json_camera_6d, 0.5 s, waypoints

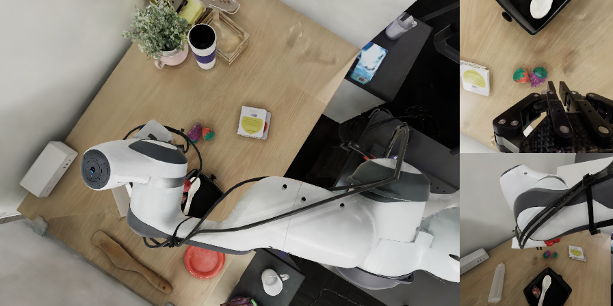R -174 -15 760, 16 -12 98, -98 7 17, 14. Camera 902, 0 -8 -100
{"arm": {"position": [-0.174, -0.015, 0.760], "rotation": [0.088, 0.990, 0.106, -0.982, 0.069, 0.174], "gripper": 0.014}}

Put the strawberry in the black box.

{"arm": {"position": [-0.126, -0.039, 0.771], "rotation": [0.485, 0.874, 0.012, -0.872, 0.483, 0.075], "gripper": 0.032}}
